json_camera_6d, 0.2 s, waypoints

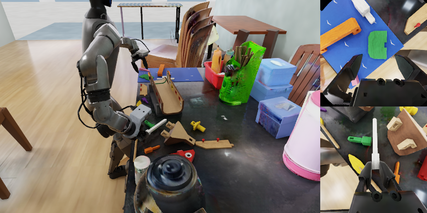R -56 105 744, 43 31 85, 76 37 -53, 16. L -111 -229 1237, 38 90 21, -61 42 -67, 76. Camera 519, 0 -84 -54
{"right": {"position": [-0.056, 0.105, 0.744], "rotation": [0.479, -0.875, 0.076, 0.764, 0.372, -0.527], "gripper": 0.016}, "left": {"position": [-0.111, -0.229, 1.237], "rotation": [0.690, -0.131, -0.712, -0.613, 0.416, -0.671], "gripper": 0.076}}

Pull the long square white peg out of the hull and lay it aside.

{"right": {"position": [-0.050, 0.105, 0.737], "rotation": [0.471, -0.878, 0.083, 0.759, 0.355, -0.545], "gripper": 0.000}, "left": {"position": [-0.114, -0.230, 1.239], "rotation": [0.696, -0.128, -0.706, -0.608, 0.417, -0.675], "gripper": 0.076}}
